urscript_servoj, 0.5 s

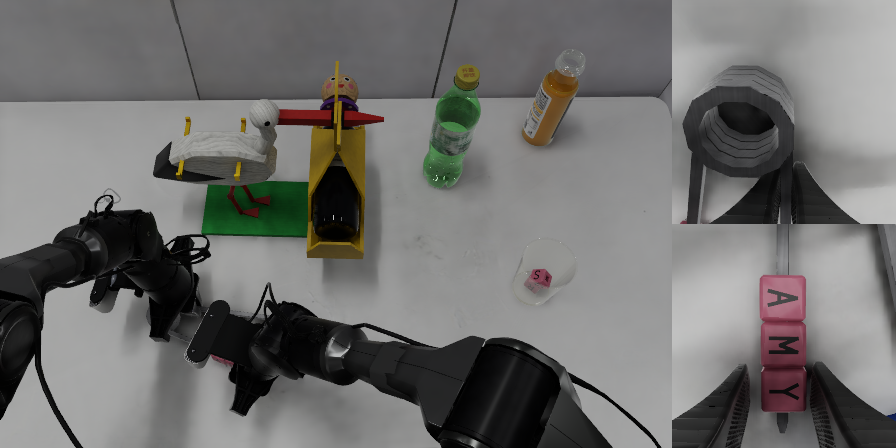R joints 60 127 -79 3 30 -12, 229 105 21, 12 32 -94, 93 -36 0, 31. L joints -14 112 -59 -15 40 -85, 312 195 17, -3 -17 -99, 99 -13 -1, 6. Camera -1 -13 879, 46 0 -89, 0 -100 0
servoj([1.0553, 2.2111, -1.3738, 0.0497, 0.5223, -0.2064]) # right
rq_move(174) # right
servoj([-0.2480, 1.9629, -1.0251, -0.2641, 0.6935, -1.4754]) # left
rq_move(240) # left

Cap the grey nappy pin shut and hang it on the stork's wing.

servoj([1.0422, 2.0924, -1.3361, 0.0573, 0.5986, -0.2331]) # right
rq_move(169) # right
servoj([-0.2334, 1.8907, -1.0496, -0.2388, 0.7923, -1.4956]) # left
rq_move(208) # left
